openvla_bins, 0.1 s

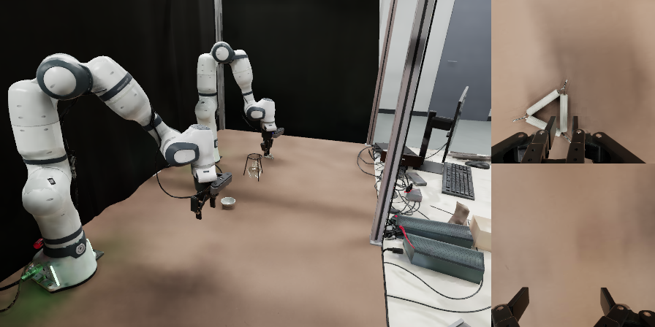R -155 194 1194, 0 92 40, -47 35 -81, 88. L 138 -66 1986, 1 92 40, -52 34 -78, 25. Camera 767, 0 -92 -40

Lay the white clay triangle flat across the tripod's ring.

128 128 128 128 128 128 255 128 130 129 128 128 128 73
